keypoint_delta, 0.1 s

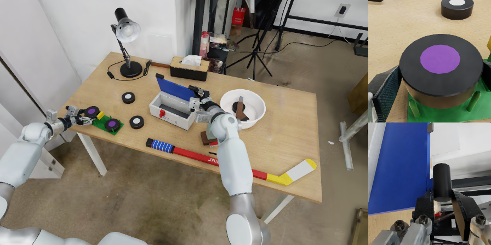R 54 727 752, -32 23 92, 16 -94 29, 20. L -488 902 759, 48 44 76, 85 0 -53, 76. Camera 952, 0 79 61, 100 0 0

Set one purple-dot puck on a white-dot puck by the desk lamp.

R500500500503481506497519494 L519451509456499533522498484
